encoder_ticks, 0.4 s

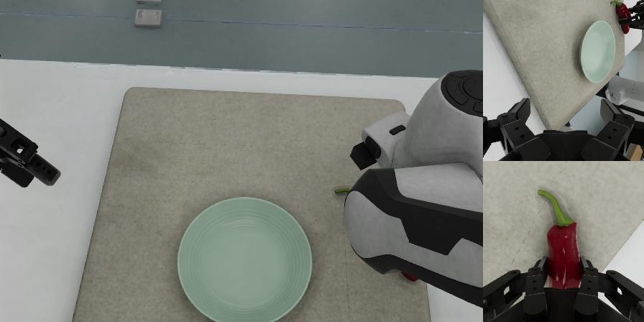R joints 11 -6 1 -152 1 147 -67, 409 -160 71, 0 0 -100, 56 -83 0, 38. L joints 14 -5 14 -130 -26 92 11, 373 321 206, -23 -63 -74, -25 -70 67, 85. Camera 108 34 757, 50 5 -87, 9 -100 0
2178,1981,2062,314,2055,3716,1281,38,2206,1992,2205,566,1754,3093,2173,85

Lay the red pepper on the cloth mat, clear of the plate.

2180,1977,2063,316,2046,3710,1292,66,2197,1988,2196,546,1743,3114,2166,45
